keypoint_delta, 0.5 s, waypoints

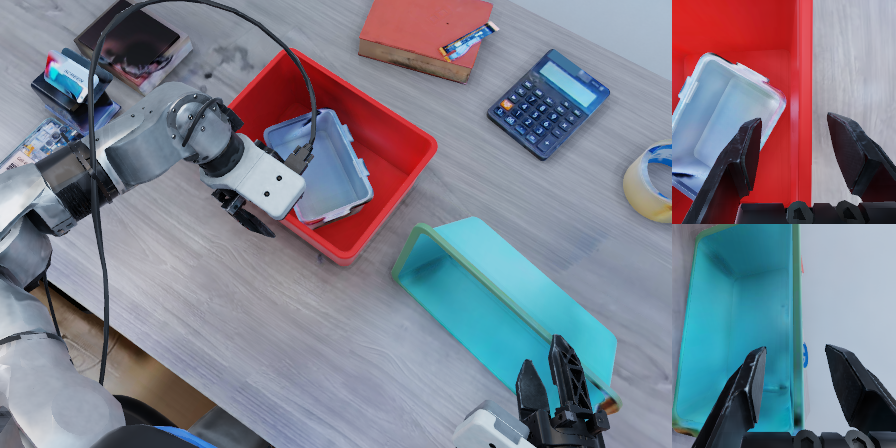R 191 548 78, 6 35 94, 32 -89 32, 45. L -62 625 256, 47 86 -20, -59 13 -80, 49. Camera 696, 0 93 36, 100 0 0

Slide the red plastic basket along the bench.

R500500500501496501499504498 L500505500530492539472505461
